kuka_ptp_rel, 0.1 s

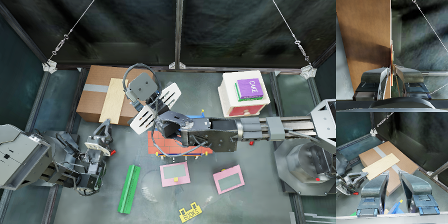R joints 1 17 -10 -62 50 70, 131 109 287, 66 61 -44, 72 -68 12, 16. L joints -27 26 56 68 93 97, 117 242 103, 100 -8 0, 0 1 100, 4. Camera -154 8 792, 42 3 -91, 3 -100 -1

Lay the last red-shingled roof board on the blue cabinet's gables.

R: GRIP(15.9)
L: PTP_REL {A1 0.01, A2 0.01, A3 -0.05, A4 -0.01, A5 0.05, A6 0.08}
L: GRIP(0.0)
